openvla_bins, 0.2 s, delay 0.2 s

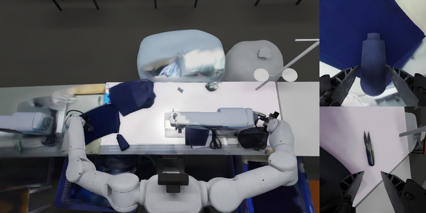R 728 81 1263, 30 -19 94, 41 -86 -30, 39. L -544 129 1339, -15 14 98, -48 85 -20, 65. Camera 1352, -5 -26 -97

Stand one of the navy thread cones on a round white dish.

119 122 93 131 111 128 240 128 128 123 128 128 128 145
